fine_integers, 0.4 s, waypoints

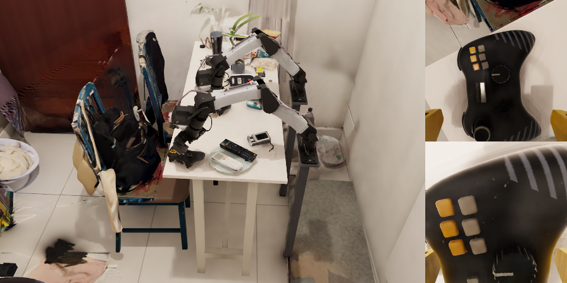R 432 -51 25, 11 -5 -99, -27 -96 2, 92. L 520 342 109, 35 -19 -92, -47 -88 1, 90. Camera 316 1607 1203, 6 -76 -65, -100 -7 -1
43176,-5084,2519,30769,-4244,1735,9171,52030,34238,10949,28875,-7242,5977,8968

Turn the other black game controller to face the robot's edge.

43165,-5089,2520,30767,-4245,1729,9266,53170,33780,11689,29216,-7086,5932,8993
